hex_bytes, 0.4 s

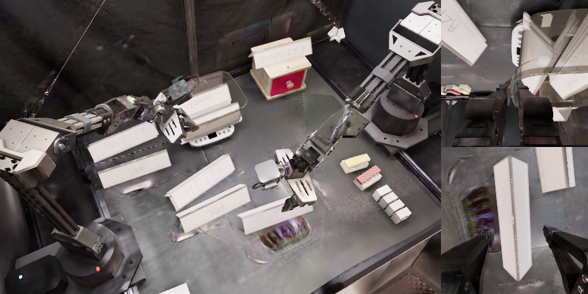R 148 847 425, -32 94 -13, -33 1 94, 63. L -73 809 627, 66 70 28, -40 1 92, 3. Camera 928, 0 82 57, 100 0 0

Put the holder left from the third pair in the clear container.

7FE7F4813800800800000800800800800800800FFF
